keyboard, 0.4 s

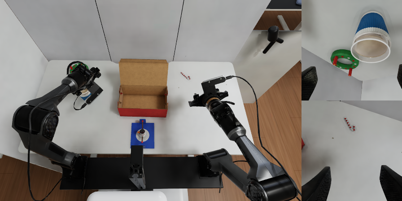R 249 715 425, 0 67 75, 96 -22 20, 60. L -310 762 507, -27 87 41, -66 14 -74, 99. Camera 933, 1 88 48, 100 -1 0

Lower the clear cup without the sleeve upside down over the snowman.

R> a2 f42 s85 k18 e7 j8 L> a12 f17 s3 k2 e1 j2
